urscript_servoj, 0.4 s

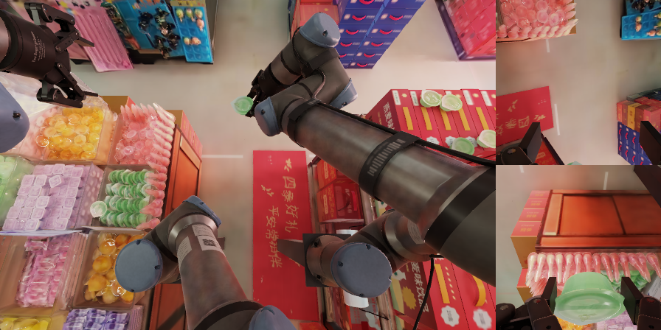R joints -59 -97 -117 -39 115 124, 471 7 432, 0 50 -87, -100 -1 0, 60. L joints -46 -54 -111 -84 70 -47, 381 317 686, 50 -1 -87, 87 -6 50, 88. Camera 74 -6 1017, 32 2 -95, 2 -100 -2
servoj([-1.0226, -1.6908, -2.0467, -0.6829, 2.0074, 2.1659]) # right
rq_move(81) # right
servoj([-0.7958, -0.9394, -1.9313, -1.4612, 1.2192, -0.8192]) # left
rq_move(0) # left

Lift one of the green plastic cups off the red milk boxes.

servoj([-1.0226, -1.6908, -2.0500, -0.6831, 2.0073, 2.1659]) # right
rq_move(121) # right
servoj([-0.8092, -0.9506, -1.9284, -1.4600, 1.2237, -0.8328]) # left
